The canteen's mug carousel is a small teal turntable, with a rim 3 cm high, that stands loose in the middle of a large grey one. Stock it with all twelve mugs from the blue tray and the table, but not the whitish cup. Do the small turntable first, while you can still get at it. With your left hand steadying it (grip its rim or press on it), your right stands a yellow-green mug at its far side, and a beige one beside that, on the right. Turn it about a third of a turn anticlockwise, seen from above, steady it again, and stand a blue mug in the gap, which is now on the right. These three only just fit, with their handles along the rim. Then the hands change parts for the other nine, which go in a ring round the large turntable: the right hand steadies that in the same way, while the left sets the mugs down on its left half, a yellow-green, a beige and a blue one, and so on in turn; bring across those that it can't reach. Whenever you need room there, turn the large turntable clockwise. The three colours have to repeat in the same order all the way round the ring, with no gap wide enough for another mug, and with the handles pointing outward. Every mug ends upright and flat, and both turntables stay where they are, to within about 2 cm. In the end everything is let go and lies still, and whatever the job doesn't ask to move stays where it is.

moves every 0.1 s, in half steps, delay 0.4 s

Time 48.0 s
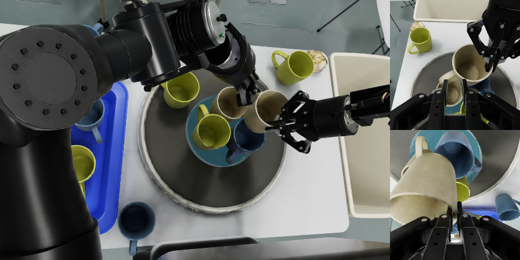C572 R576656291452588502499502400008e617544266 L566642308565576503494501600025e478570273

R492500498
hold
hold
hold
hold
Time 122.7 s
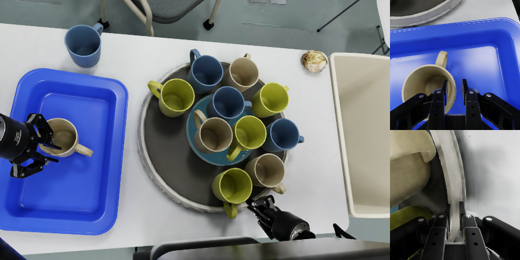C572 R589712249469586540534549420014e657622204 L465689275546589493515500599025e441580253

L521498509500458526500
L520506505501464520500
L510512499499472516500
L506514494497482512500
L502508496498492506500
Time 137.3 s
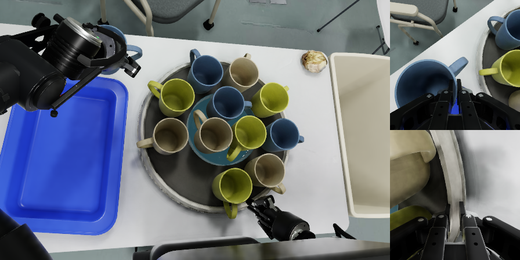C572 R589712249469586540535549420014e657622204 L499668327527589535422499563008e449581261

L562462410502564496493
L562470408502564494493
L558478405500564496493
L556486407500566496493
L554492409500566494493
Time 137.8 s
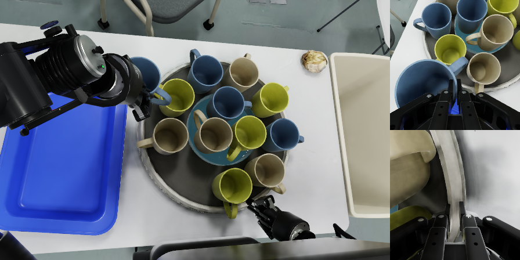C572 R589712249469586540535549420014e657622204 L514659302544589513470501595008e447571257

L547504413498564496493
L545510417498566496493e564486538
L543524426500566496493e578492543
L536534436502566498493
L525558447500566498493
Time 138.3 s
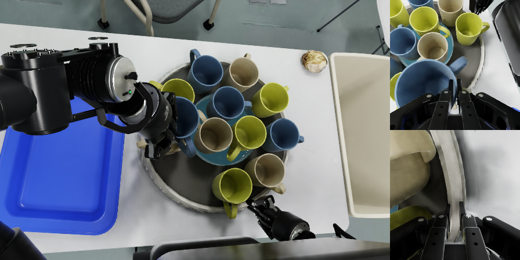C572 R589712249469586540535549420014e657622204 L528656278548587486528500596008e453567261

L519576457500566498493
L510582475502560500493
L505582486502552502493e599548524
L502564496502538502493e579538513
L504546496500528500493
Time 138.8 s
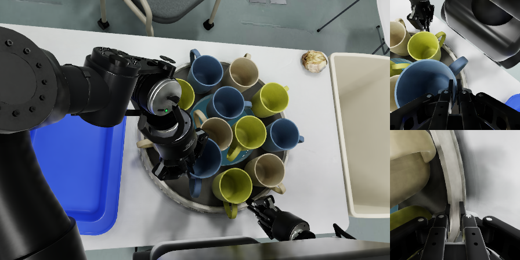C572 R589712249469586540535549420014e657622204 L536665263535586462576497564008e472569270

L502524498500514500493
L500508494
hold
hold
hold
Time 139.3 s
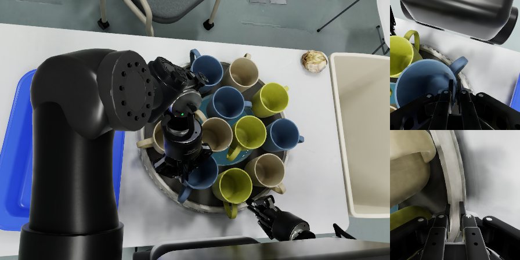C572 R589712249469586540535549420014e657622204 L536681262519587454594497533008e490578275

hold
L500520500
L502540504
L502546500
L502544496
L500534496e520522499
L502524496e520514499
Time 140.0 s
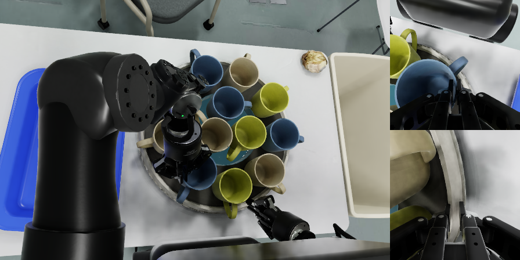C572 R589712249469586540535549420014e657622204 L536684262518587454595497532008e491580275

L506510498500500498519
L504504498500500498519
L498502498500500500515
hold
hold
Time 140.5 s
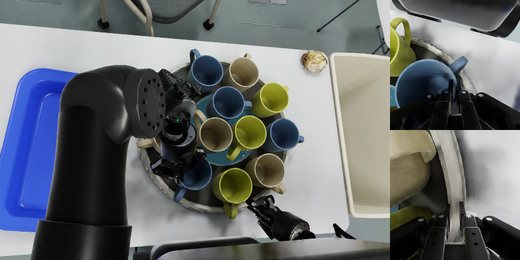C572 R589712249469586540535549420014e657622204 L536692262518587454595497532009e494587275

hold
hold
R502502498498500500514 L500480500
R502502498498500500512 L500460500
R505478490500500500506 L487440515504498502500
R505456484 L472432526508496504500
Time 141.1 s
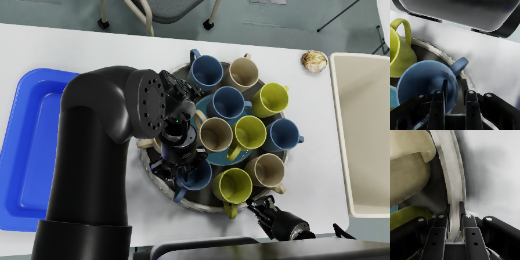C572 R589712249469586540535549420014e657622204 L536692261519587454595497532025e494586275

R505458484508482496500 L441444553514494507500
R504470492517464491500 L416458569516492507500e469434488
R506476498523450485500 L401468574516490507500e469444486
R506478500525444483500e521474519 L407468575516492507500
R506478500525444483500e521472519 L416474565514494507500
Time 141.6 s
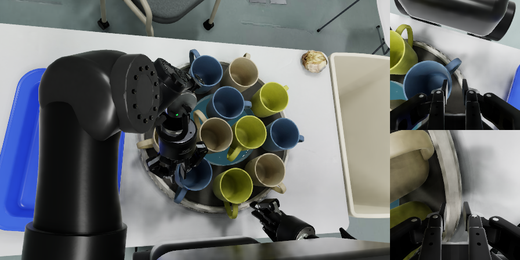C572 R591708245469587539537548421026e659619203 L531681264517588456594498534025e490576275

R508478500525444485500 L426478558512494505500
R508478502527444486500 L447484541508494502500e498480492
R510476507529444484500 L460488532508496502500e510482495
R510476505527444484500 L487492519
R512476507527444484500 L498496508
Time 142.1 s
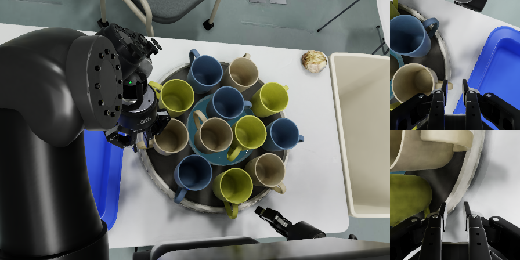C572 R593703243463584540574553458026e665612208 L508675280514594468592500539025e482566272

R514476507527444484500 L502498502
R514478507527444484500
R513478509527444484500 Le516496501
R513478509527442484500 Le518496501
R513478509527442484500 L504498502
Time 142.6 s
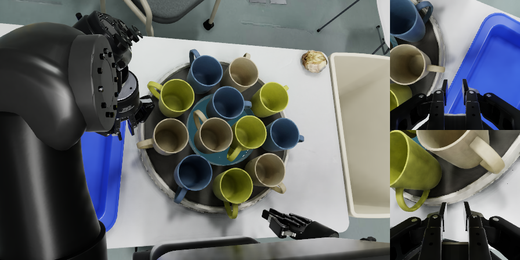C572 R596698242455581539589543514026e669604215 L502673285513595472591500541025e482563271

R515478511527444484500
R515478513527444484500
R515480513527444484500
R515482513527444484500
R517482515527444484500
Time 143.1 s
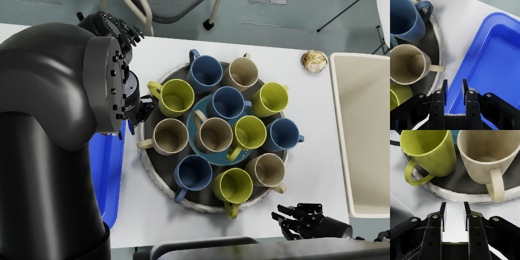C572 R600694243449579533573520566026e672595220 L502673285513595472591500541025e484563271

R517482519527444484500
R517484519527444484500
R517486521527444484500
R519488521527446484500
R517488525529446484500
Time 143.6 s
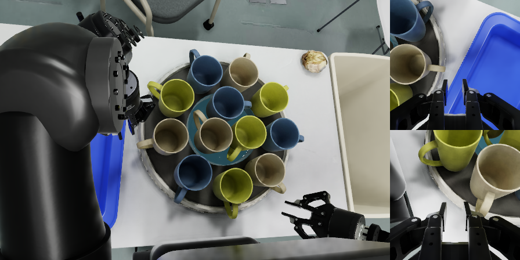C572 R605689245446580525530491595026e673586223 L502673285513595472591500541025e484563271

R517490525527444484500
R516490527527444484500
R518488531529444484500
R516488531529444484500
R516488533529444484500
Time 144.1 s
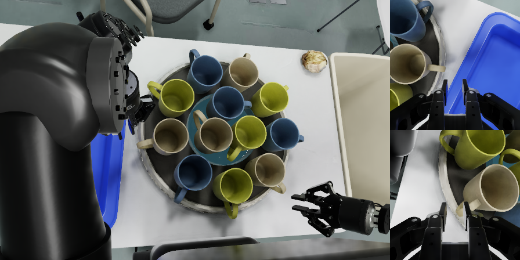C572 R610687250448583517477466591026e673581225 L502673285513595472591500541025e484563271

R516488533527444484500
R518490533527446482500
R518490535529444482500
R516488535527444484500
R516488539527446484500
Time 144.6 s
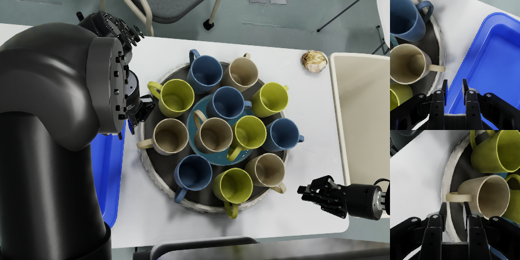C572 R615685256453587512431455556026e673578227 L502673285513595472591500541025e484563271

R516488539529444484500
R514488539527444484500
R514486539527444484500
R513486543527444484500
R514488541527444484500
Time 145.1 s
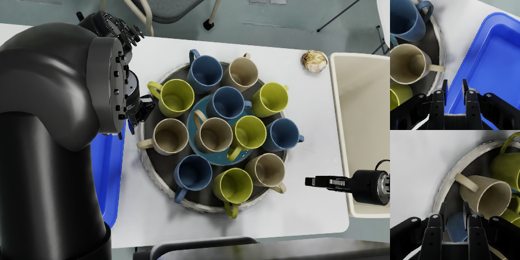C572 R620683263461592511408461502026e673576228 L502673285513595472591500541026e484563271

R511486543527444486500
R512486539525444485500
R514488541525444483500
R512488541527442484500
R509486543527442484500
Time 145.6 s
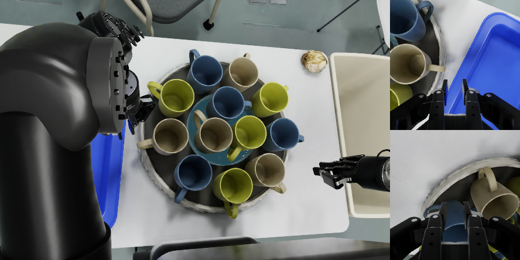C572 R626680273470594515420484442026e672575230 L502673285513595472591500541026e484563271

R510486541525444485500
R509486543525444485500
R512486541525444483500
R514486541525444481500
R513486545527444482500
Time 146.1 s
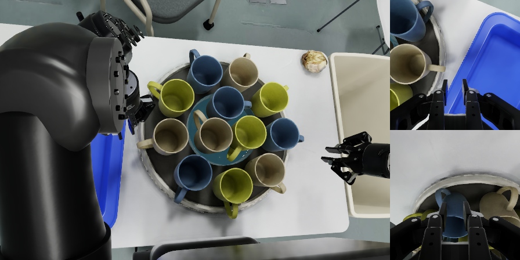C572 R630678282475594521455508411026e672574232 L502673285513595472591500541026e484563271

R515476557531438480500e410392625
R522468563533432478500e377388643
R532462560532438476500e368396634
R541456557529446478500e363412618
R537456548521464481500e395436578
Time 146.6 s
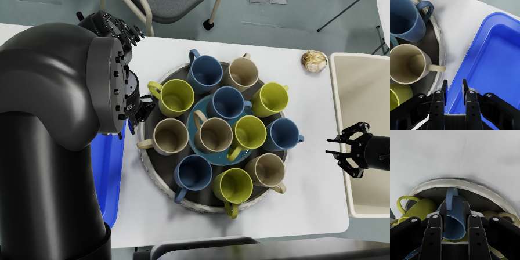C572 R632678287476594526496525403026e668569239 L502673285513595472591500541026e484563271

R522466533513480489500e440464538
R497486516504492496500
R492498504
R492498504
R492498502
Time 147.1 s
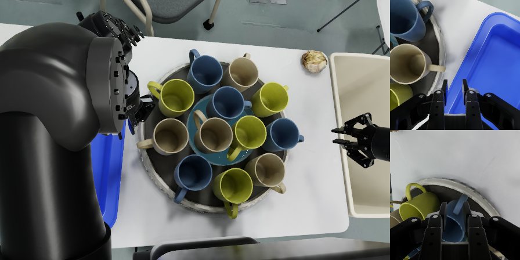C572 R636674294476592532529538412026e650556259 L502673285513595472591500541026e484563271

R492496502
R494498502
R496498502
hold
hold
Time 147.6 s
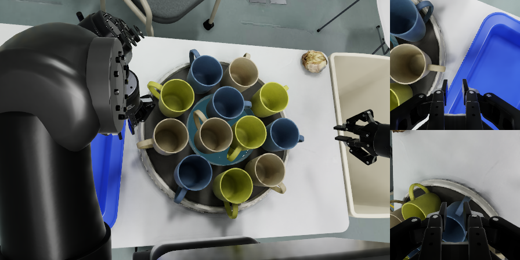C572 R636674295477592532531538413026e647555260 L502673285513595472591500541026e484563271

hold
hold
hold
hold
hold
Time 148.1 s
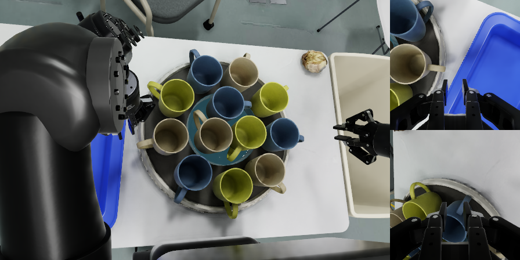C572 R635673295477592532531539413026e647555260 L502673285513595472591500541026e484563271

hold
hold
hold
hold
hold
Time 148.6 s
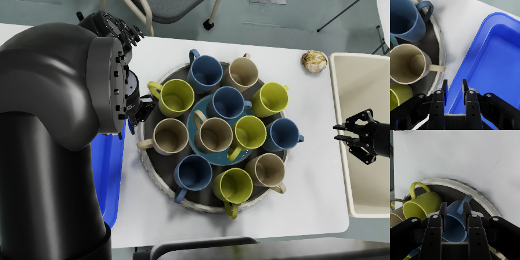C572 R635673295477592532531539413026e647555260 L502673285513595472591500541026e484563271

done
